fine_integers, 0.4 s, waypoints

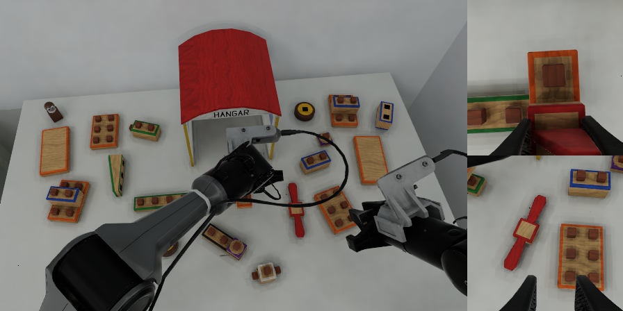R 234 -206 189, 59 22 -77, 34 -94 0, 25. L 363 -20 87, 34 -2 -94, -3 -100 1, 30. Camera 31 36 772, 50 -6 -86, -11 -99 0
23430,-20588,18940,-28104,-4870,-10017,2511,36259,-2034,8738,30776,-487,5468,3044

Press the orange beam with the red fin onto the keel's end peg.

23405,-20567,18918,-28100,-4852,-10006,2668,36321,-1924,6991,30818,-400,5279,0
